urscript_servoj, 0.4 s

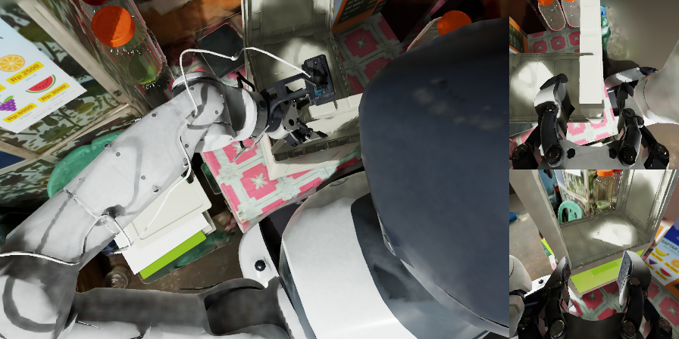R joints -61 49 21 -131 -37 -32 -61, 258 -297 457, 57 81 -17, 82 -58 0, 69. L joints 129 46 -149 -121 -14 -36 -15, 262 -40 512, -19 -80 -58, -97 23 0, 63. Camera 128 160 1072, 17 -9 -98, -45 -89 0
servoj([-1.0656, 0.8517, 0.3600, -2.2788, -0.6381, -0.5598, -1.0581]) # right
rq_move(108) # right
servoj([2.2528, 0.8096, -2.6008, -2.1107, -0.2365, -0.6338, -0.2673]) # left
rq_move(121) # left

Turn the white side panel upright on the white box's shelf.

rq_move(107) # right
servoj([2.2116, 0.7479, -2.5882, -2.1030, -0.2632, -0.6973, -0.3136]) # left
rq_move(106) # left
